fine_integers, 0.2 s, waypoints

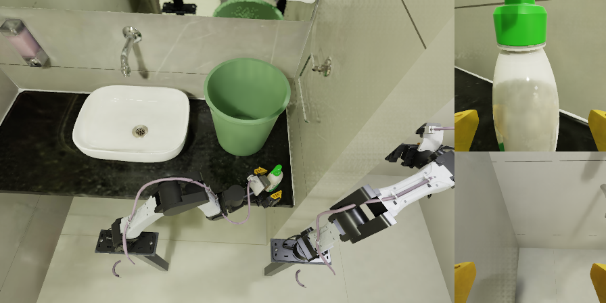R 279 -580 305, 84 3 -54, 3 -100 -2, 94. L 233 -203 73, 54 -84 -4, -84 -54 0, 90. Camera -172 -35 995, 50 0 -87, 5 -100 2
27877,-57984,30526,-27345,-214,-14868,9400,23315,-20326,7343,16539,-8999,15953,8991

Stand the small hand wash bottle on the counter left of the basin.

27878,-57985,30539,-27344,-215,-14873,9400,24708,-21283,6653,16932,-9009,15890,8898
